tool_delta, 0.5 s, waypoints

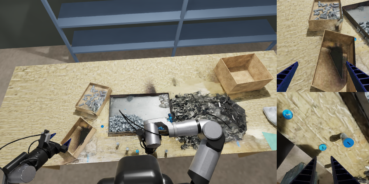R 74 1055 186, 5 100 -4, 59 0 81, 31. L -470 972 239, 26 59 76, 95 -2 -31, 103. Camera 1105, -2 88 48, 100 2 0

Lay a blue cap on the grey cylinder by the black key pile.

R502500537499497503501 L500500500500500500501
